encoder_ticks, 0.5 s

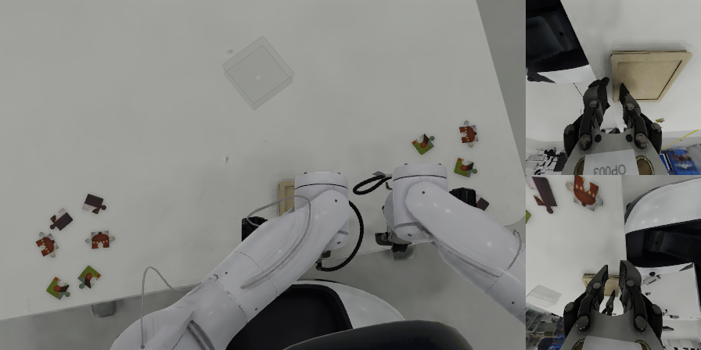R joints -77 -57 48 -94 113 42 -78, 330 -200 57, 4 -1 -100, -99 15 -4, 19. L joints 55 -101 -24 -50 -104 43 69, 339 -65 34, 0 0 -100, 99 -17 0, 16. Camera 131 59 1392, 24 -4 -97, -18 -98 0
1176,1397,2596,983,3332,2522,1159,19,2678,903,1778,1477,867,2537,2832,16

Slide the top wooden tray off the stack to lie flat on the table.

1176,1397,2596,983,3332,2522,1159,18,2653,905,1829,1499,834,2515,2804,16
